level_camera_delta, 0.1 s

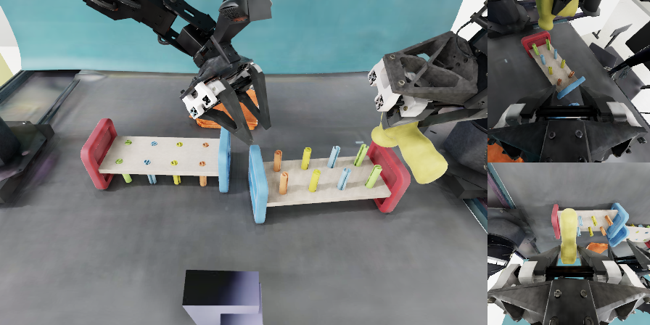R 207 205 292, -5 91 42, -100 -1 -9, 37. L 25 261 343, 60 63 -49, -49 -19 -85, 54. Camera 398, 1 70 72, 100 -2 0

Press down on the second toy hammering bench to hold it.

R505502500503498499463 L497503497502501498501
